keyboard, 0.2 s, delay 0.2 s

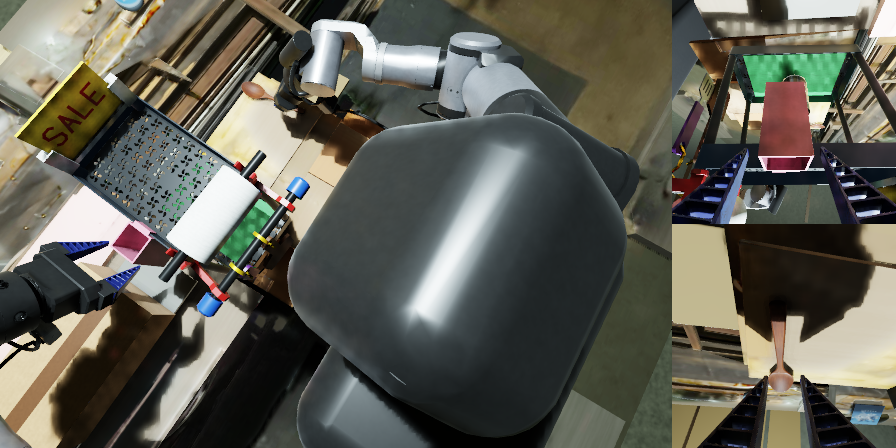R -138 904 492, -35 92 20, -40 5 -92, 34. L -372 673 67, 35 84 41, -82 6 58, 72. Camera 950, 0 98 18, 100 0 0

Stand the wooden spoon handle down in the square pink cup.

R> f4 w1 x1
